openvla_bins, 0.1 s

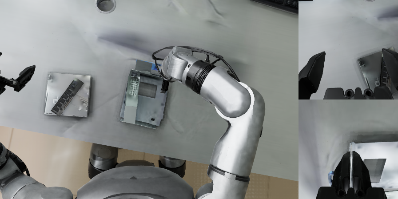R 56 -62 696, -8 15 99, -20 97 -17, 3. L -318 -89 554, 27 -66 71, 94 35 -3, 84. Camera 718, 7 -12 -99

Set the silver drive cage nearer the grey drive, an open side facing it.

128 128 128 128 128 128 0 128 128 128 128 128 128 255
